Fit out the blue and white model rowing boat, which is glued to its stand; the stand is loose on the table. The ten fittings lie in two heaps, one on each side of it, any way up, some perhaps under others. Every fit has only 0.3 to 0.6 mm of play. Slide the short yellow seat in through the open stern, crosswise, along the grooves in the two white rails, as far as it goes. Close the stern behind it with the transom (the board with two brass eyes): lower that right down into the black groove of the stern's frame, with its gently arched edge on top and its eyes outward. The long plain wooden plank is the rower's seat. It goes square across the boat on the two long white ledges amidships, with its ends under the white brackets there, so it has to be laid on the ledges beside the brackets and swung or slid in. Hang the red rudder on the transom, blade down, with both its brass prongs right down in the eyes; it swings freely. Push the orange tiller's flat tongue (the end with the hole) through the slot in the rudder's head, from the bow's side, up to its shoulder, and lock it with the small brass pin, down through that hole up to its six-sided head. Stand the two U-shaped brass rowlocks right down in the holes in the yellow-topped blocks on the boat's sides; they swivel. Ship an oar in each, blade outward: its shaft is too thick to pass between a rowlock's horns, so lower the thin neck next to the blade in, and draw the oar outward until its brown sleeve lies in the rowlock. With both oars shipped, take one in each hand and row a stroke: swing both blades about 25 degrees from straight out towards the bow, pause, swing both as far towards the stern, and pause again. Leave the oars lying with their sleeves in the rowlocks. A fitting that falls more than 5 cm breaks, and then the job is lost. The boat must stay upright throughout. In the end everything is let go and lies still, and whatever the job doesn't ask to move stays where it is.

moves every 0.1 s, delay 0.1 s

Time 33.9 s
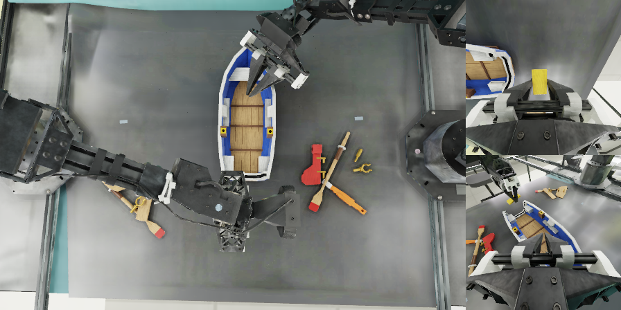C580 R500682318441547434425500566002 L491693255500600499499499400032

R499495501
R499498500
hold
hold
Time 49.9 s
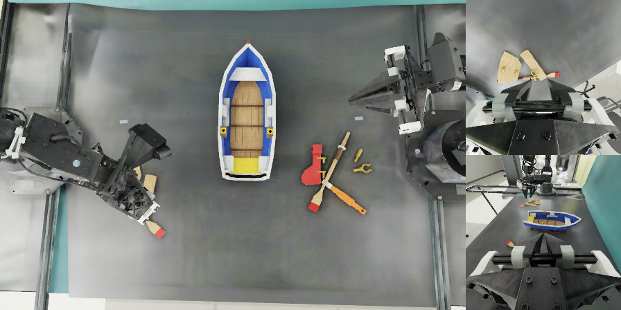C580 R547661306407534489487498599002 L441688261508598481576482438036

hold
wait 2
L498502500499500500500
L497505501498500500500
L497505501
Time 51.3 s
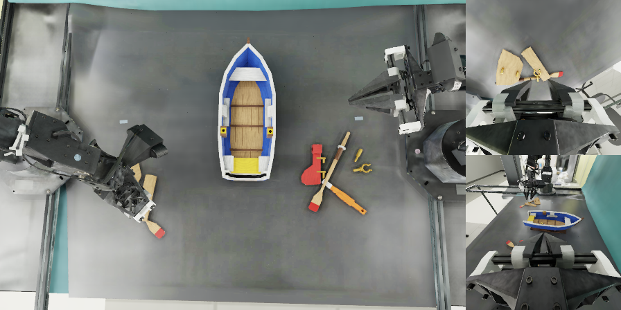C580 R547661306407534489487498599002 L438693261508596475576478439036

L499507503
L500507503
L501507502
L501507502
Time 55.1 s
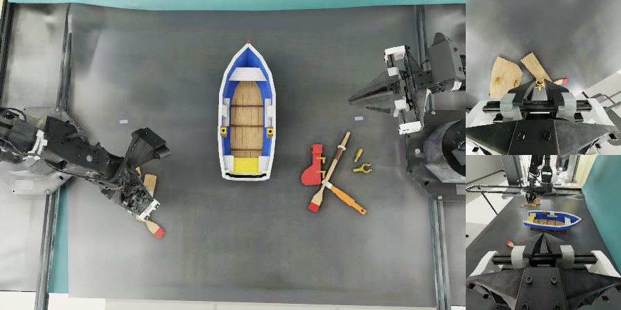C580 R547661306407534489487498599002 L438701261509596473576476440019

L500499500500500500482
L500497500
L501495500
L502489500
L502485499
L504479499
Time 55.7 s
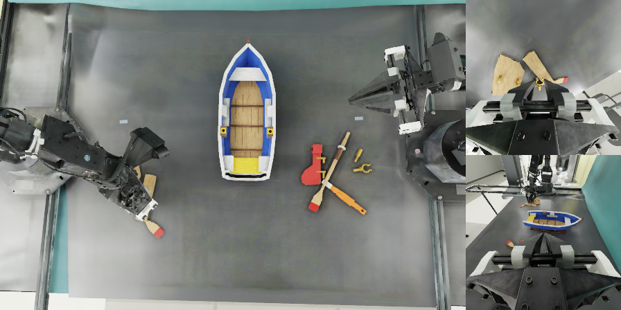C580 R547661306407534489487498599002 L437700261508596474576477440019

L505476499
L506482498
L505490498
L505495499
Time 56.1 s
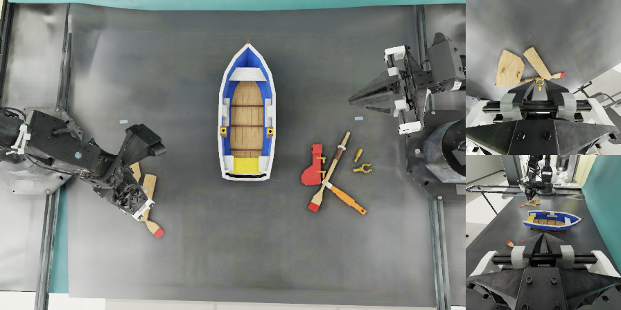C580 R547661306407534489487498599002 L437695261508596474576477440019

L505496498
L505496498
L505496498
L505497499
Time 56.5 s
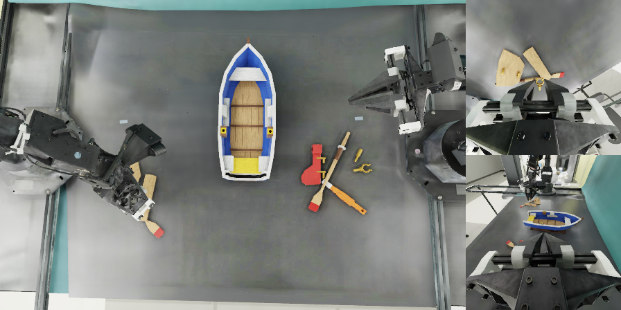C580 R547661306407534489487498599002 L437694261508596474576477440019

L503498499
L502499500
hold
hold
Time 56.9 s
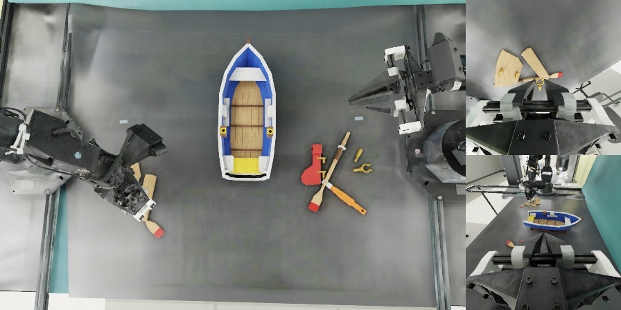C580 R547661306407534489487498599002 L438694261509596473576476440019

L503490502501501496490
L506479505501502492490
L511479509503504486490
L515484512504505482490
L517490515506505480490
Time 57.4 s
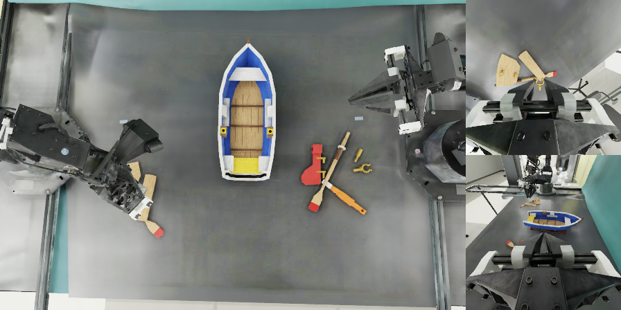C580 R547661306407534489487498599002 L442687262520595475571468437019

L516493517507506480490
L517495519508506480490
L518495520508506481490
L519495521509506481490
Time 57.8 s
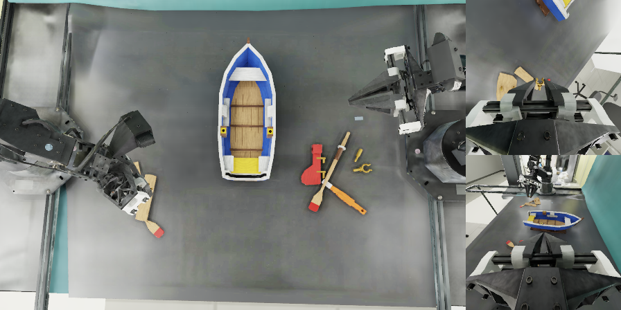C580 R547661306407534489487498599002 L448683266542588478556456430019

L519496521510506481490
L520496521511506481490
L520495522511505482490
L520496523512505482490
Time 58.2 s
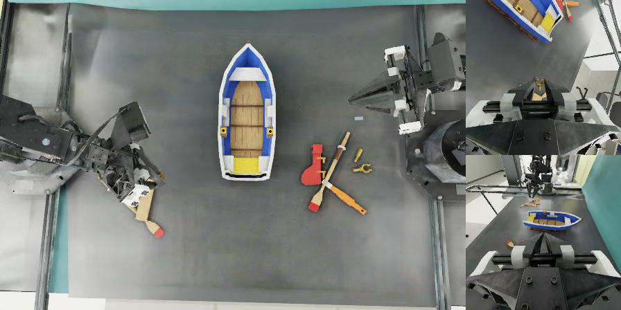C580 R547661306407534489487498599002 L456681272561578483539452421019

L521497523513505483490
L521498523514505484490
L522497524514505484490
L522498524514505484490
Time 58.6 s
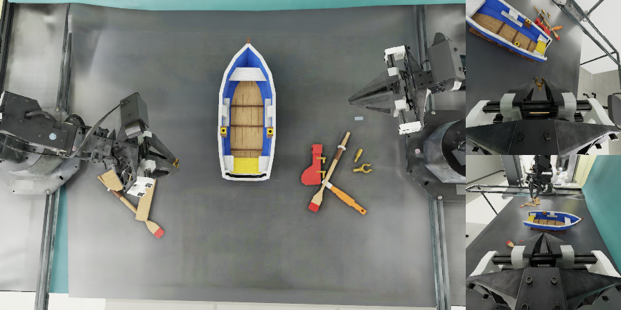C580 R547661306407534489487498599002 L465677279576564488522457412019

L522498524515505484490
L522498525516505484490
L523498524515504485490
L523498525515504485490
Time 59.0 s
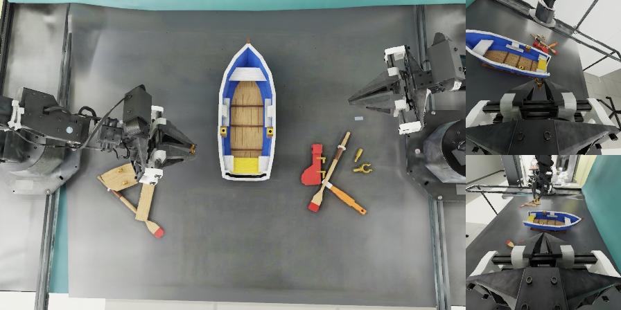C580 R547661306407534489487498599002 L474675286587549491508470405019

L524496524515504484490
L518496518510502489490
L516497516508502490490
L516498515508502490490
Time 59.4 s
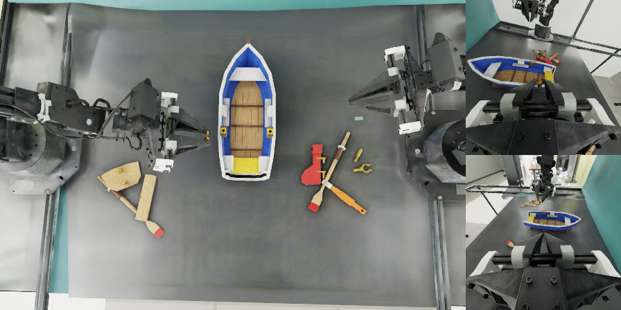C580 R547661306407534489487498599002 L481674292593535493499483402019

L515498517508502490490
L511498513506501492490
L507503510505500494490
L505506508503500496490
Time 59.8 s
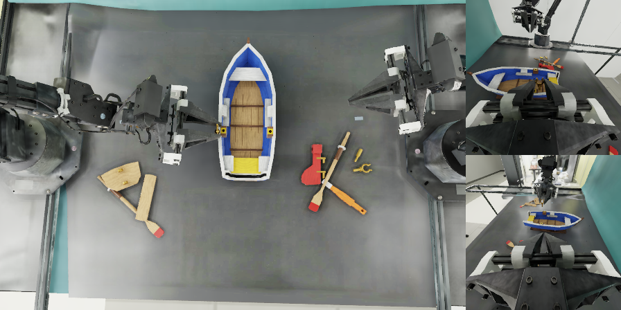C580 R547661306407534489487498599002 L486674295596526492494491401019

L504508508503500497490
L504507509502499497490
L503507507502500497490
L503507507502500497490
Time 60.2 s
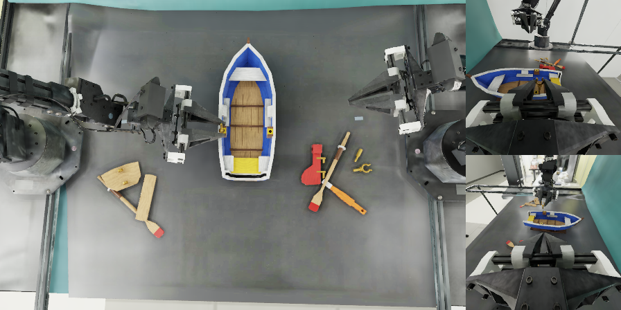C580 R547661306407534489487498599002 L487676296597523491493493400019

L502506507503499497490
L501504507
L500501505
L499501505
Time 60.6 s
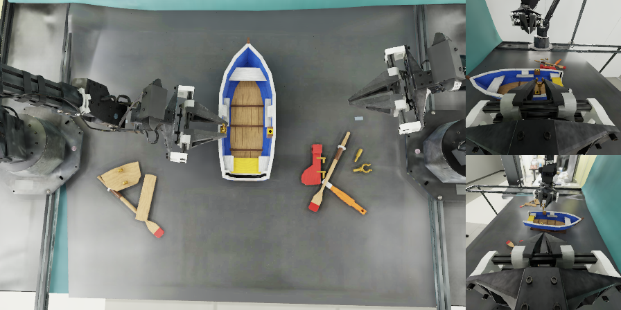C580 R547661306407534489487498599002 L488678297598520491492495400019

L499501505
L499501505
L499501504
L499500502
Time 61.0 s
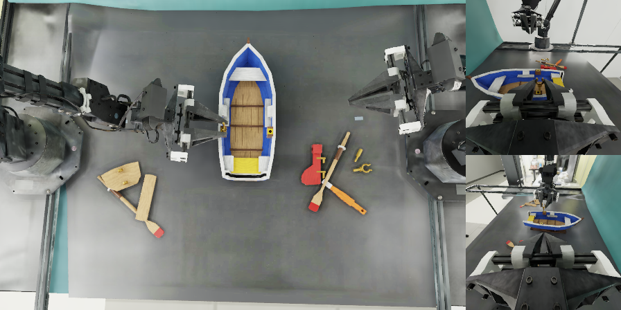C580 R547661306407534489487498599002 L488678298598520492493496400019

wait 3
L498501501
L497501502
L498501501
L498501500
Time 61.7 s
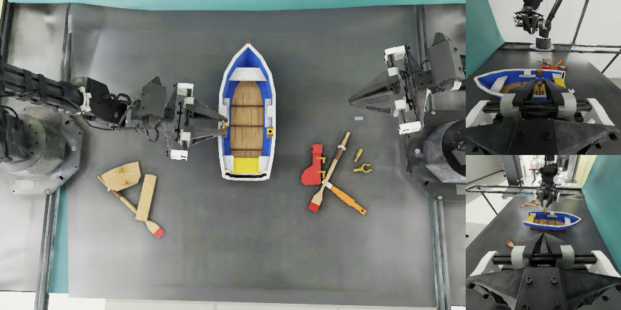C580 R547661306407534489487498599002 L488677299598519493494496400019

L498502499
L498502499
L498502499
hold
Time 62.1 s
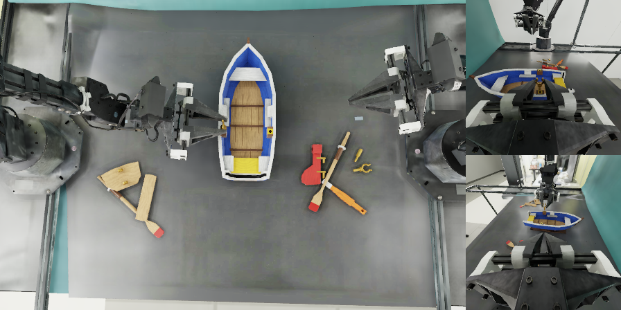C580 R547661306407534489487498599002 L488678299598519493493496400019

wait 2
L500501499
L500503499
L500504499
L499505499
L500503498
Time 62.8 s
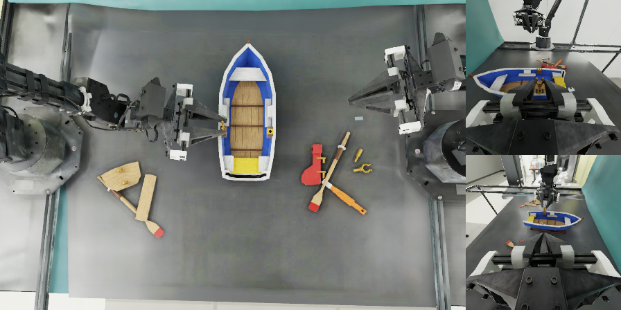C580 R547661306407534489487498599002 L488679299598520492493496400019

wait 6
L500500499
hold
hold
L500501499
hold
L500501499
hold
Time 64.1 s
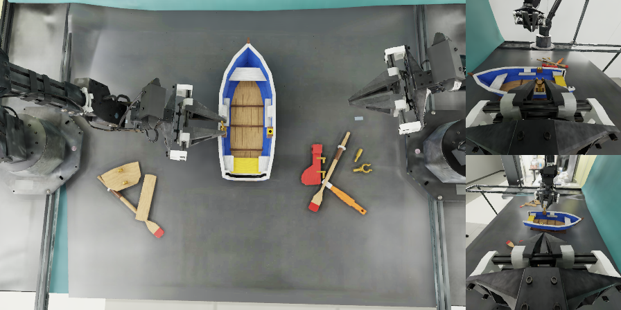C580 R547661306407534489487498599002 L487679299598520493493496400019

hold
L500501499
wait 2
L500502501
L500503500
L501503500
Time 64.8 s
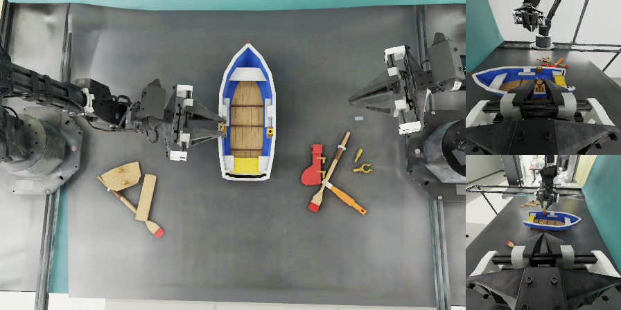C580 R547661306407534489487498599002 L488680299598519493493496400019

L501505501
L501505501
L501505501
L501504501
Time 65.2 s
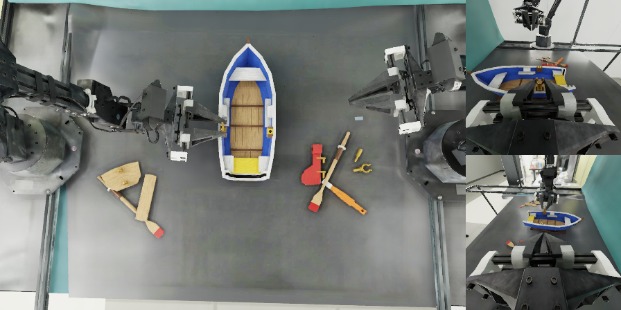C580 R547661306407534489487498599002 L488681299598519493493496400019

L501505501
L501505501
L501505501
L501504501
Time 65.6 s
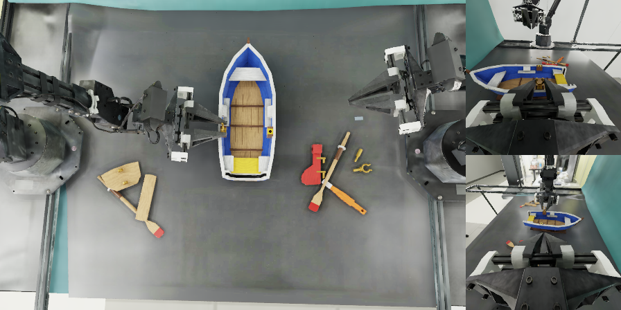C580 R547661306407534489487498599002 L488682299598519493493496400019

L501502501
hold
hold
hold
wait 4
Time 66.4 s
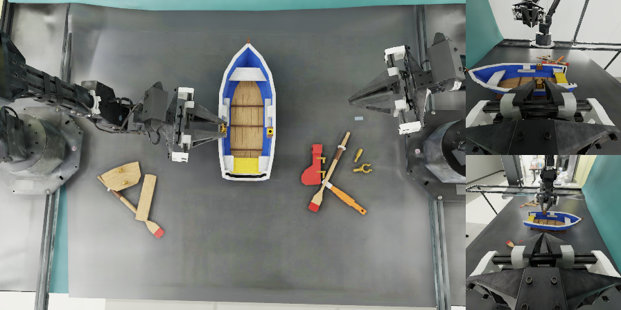C580 R547661306407534489487498599002 L488683299598520493493496400019

hold
L500499501500500500514
L500499500500501500509
L500499500500501499507
hold
L500499502
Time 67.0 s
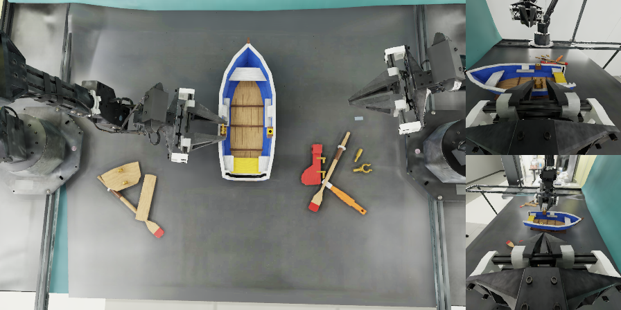C580 R547661306407534489487498599002 L488683298598520491492496400028

L500500502
L498499502
L496496501
L490492501
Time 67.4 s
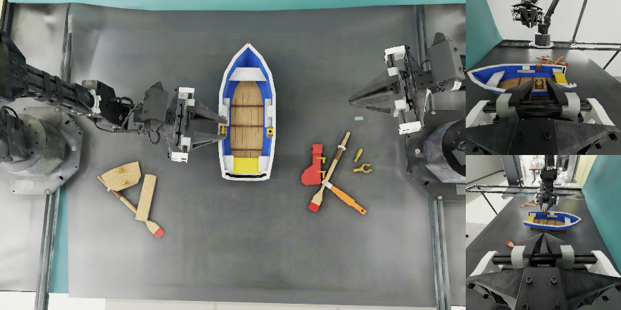C580 R547661306407534489487498599002 L488683298598519492492496400028

L486487500
L480486497496499503500
L475487494493498507500
L475492489489497511500
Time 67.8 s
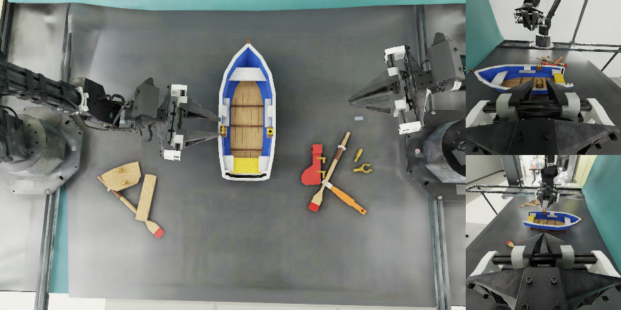C580 R547661306407534489487498599002 L483679299598521492494494400028

L477498484486497513500
L479503480484497514513
L479505479484497515513
L480505481484496515508
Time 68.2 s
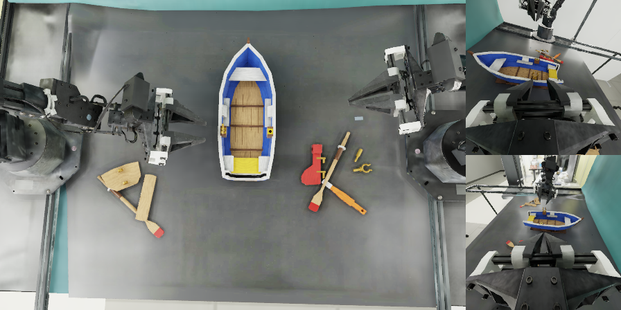C580 R547661306407534489487498599002 L476678295594534493501476403036

L480506480485495515500
L480506481485494514500
L480507480485494514500
L481507481485494515500
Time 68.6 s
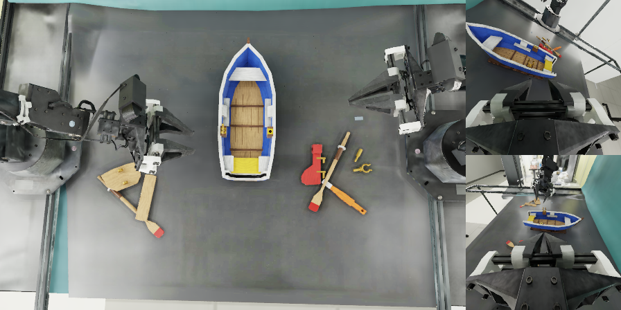C580 R547661306407534489487498599002 L470678290588548493515460410040

L481508482485494515500
L482507482486493515500
L484505482486493515500
L485503481486493515500
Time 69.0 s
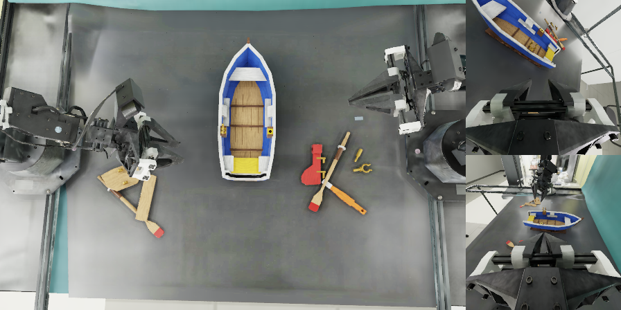C580 R547661306407534489487498599002 L464681285578561492532448421040

L486503482487492515500
L487503483489492515500
L487503483489492515500
L487503483490492516500
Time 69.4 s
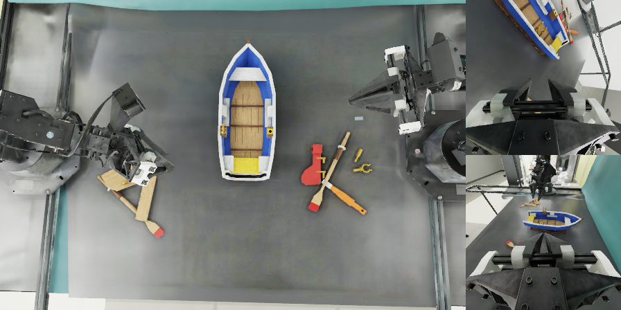C580 R547661306407534489487498599002 L458682280567574490552444435040

L487503483491491516500
L487503483492491517500
L487503484493491517500
L487504484493491517500
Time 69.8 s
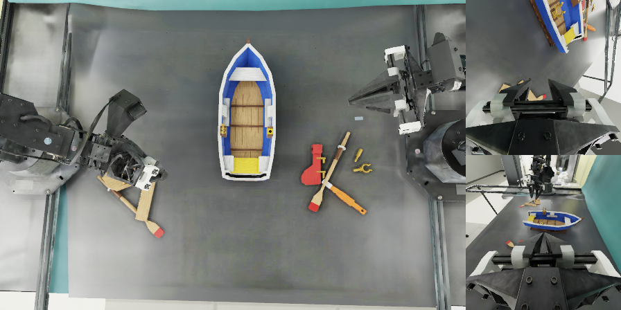C580 R547661306407534489487498599002 L453683276553584489570449450040

L487506485494490518500
L487506484495490519500
L487506485496490519500
L486506485497491519500
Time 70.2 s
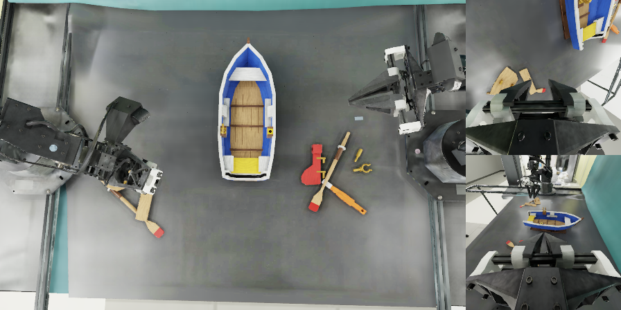C580 R547661306407534489487498599002 L449684272536593489586463464040

L486506486497490519500
L487507486498490520500
L487507486500491519500
L491505490500494514500
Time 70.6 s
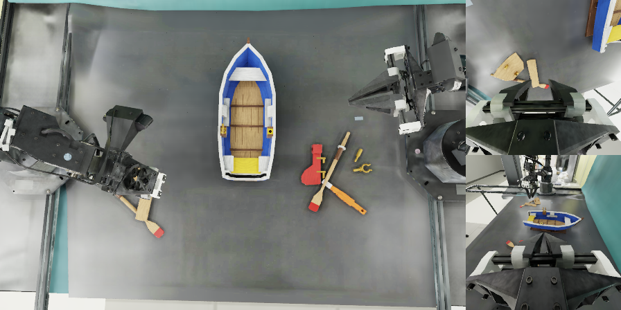C580 R547661306407534489487498599002 L445686268516598490596482478040

L494507492500497509500
L496508495501498505500
L496509495501499504500
L496509495501500504500
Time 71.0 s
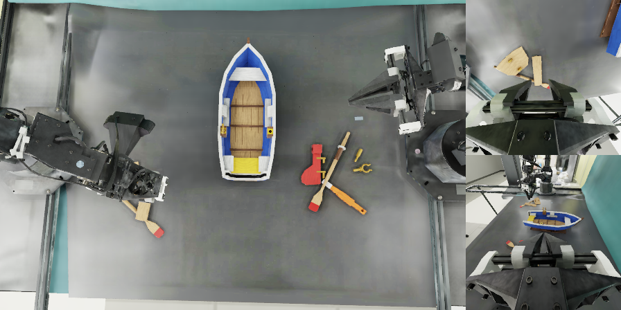C580 R547661306407534489487498599002 L443689266507599490598491484040

L496510496501500505500
L497509495500499504500
L497507496500499503500
L498503496
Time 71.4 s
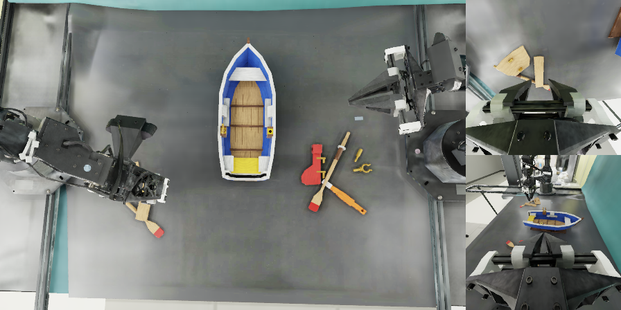C580 R547661306407534489487498599002 L442691265504600491599495485040

L498502497
L498501497
L498501498
L498501497
L499501498
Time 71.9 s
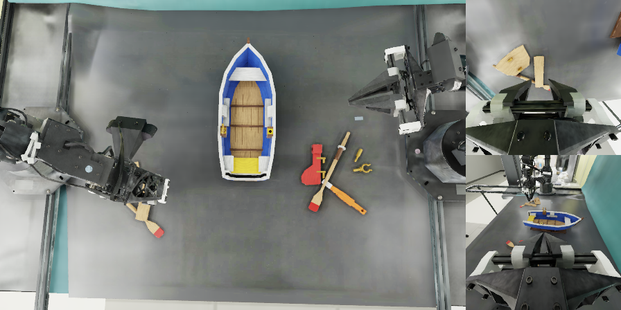C580 R547661306407534489487498599002 L442692265503600491599495486040

hold
hold
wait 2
L500503499502501503500
L500506499503501506500
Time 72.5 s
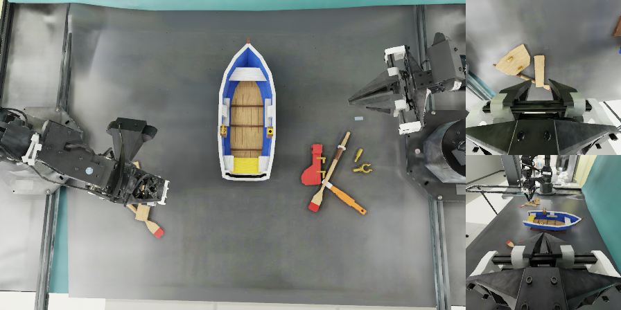C580 R547661306407534489487498599002 L442692265502600491599497485040

L500507499503501507500
L500507500503500506500
L500507500503500505500
L500507500502501505500
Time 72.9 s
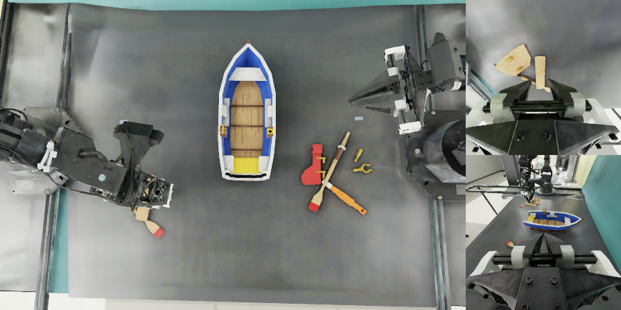C580 R547661306407534489487498599002 L442695264495600495599505485040

L500508500502501503500
L500508500
L499508500501500501500
L499505500
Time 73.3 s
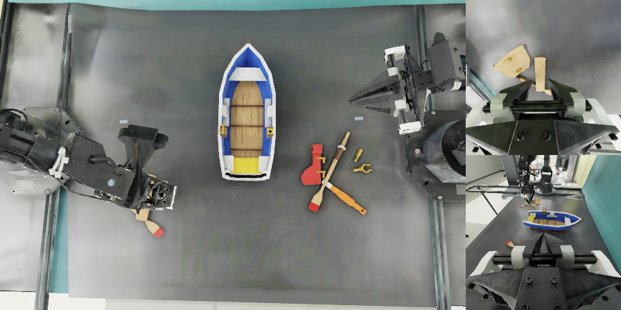C580 R547661306407534489487498599002 L442697264491600497598508484040

L499502501
hold
hold
L500501501
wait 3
L499503501
L499506500
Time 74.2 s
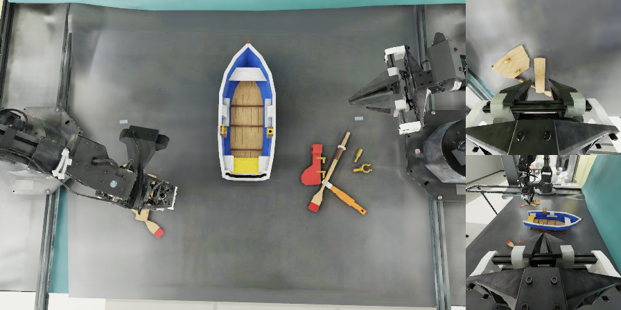C580 R547661306407534489487498599002 L442698264491600497598509484040

L498507500
L497507501
L496508501
L496508501
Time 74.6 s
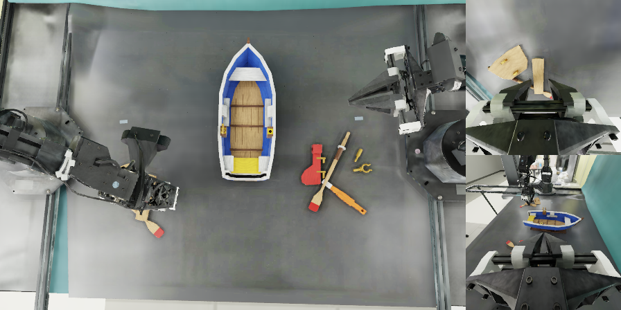C580 R547661306407534489487498599002 L443700264491600497598508484040

L496508501
L496507501
L495506501
L495505501
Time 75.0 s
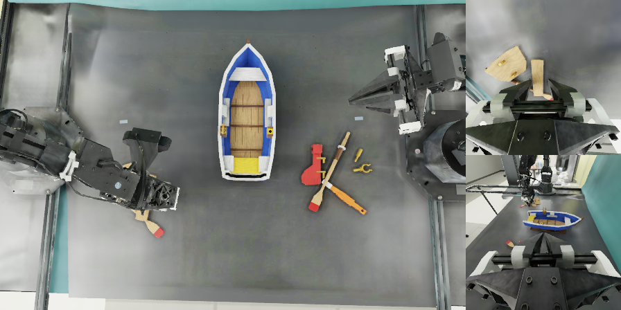C580 R547661306407534489487498599002 L443702264492600497598508485040

L495503501
L496502501
L496502501
L496502501
L496502500
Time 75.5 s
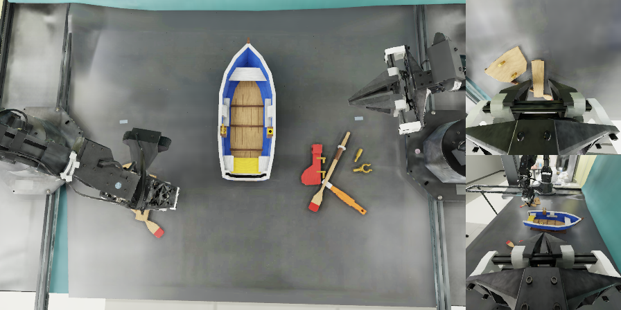C580 R547661306407534489487498599002 L442702264491600497598508485040

L497501500
hold
hold
hold
L500500500500500500460
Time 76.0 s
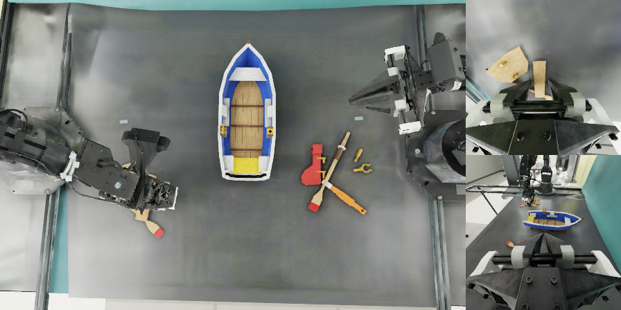C580 R547661306407534489487498599002 L442703264491600497598509485040

L500500500500500500460
L500500500500500500474
L500500500500500500476
L500500500500500500476
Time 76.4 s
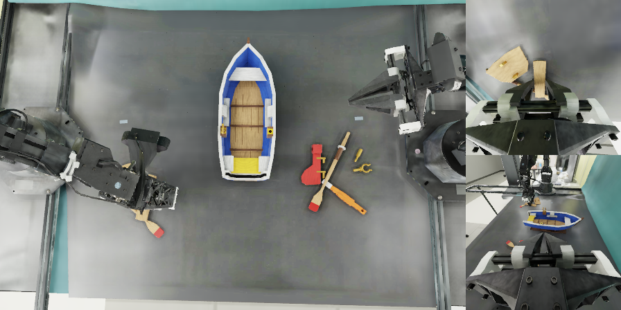C580 R547661306407534489487498599002 L442703264490600497598509485025

L500500500500500500476
L500498500
L500495500
L500490500
L502485500
L504478499
L505475499
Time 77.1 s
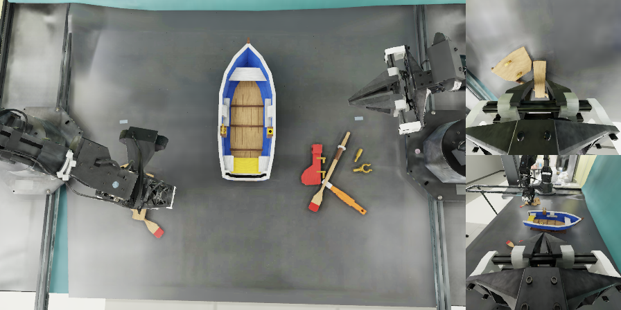C580 R547661306407534489487498599002 L440701265488599498598511485025

L506480498
L506488498
L506493498
L507494499
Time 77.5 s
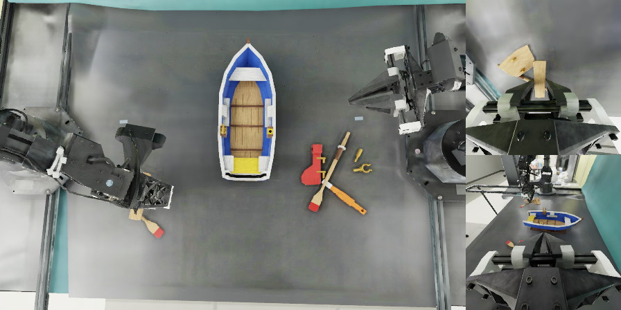C580 R547661306407534489487498599002 L440696264488599498598511484025

L506494499
L507494499
L505496499
L504497499
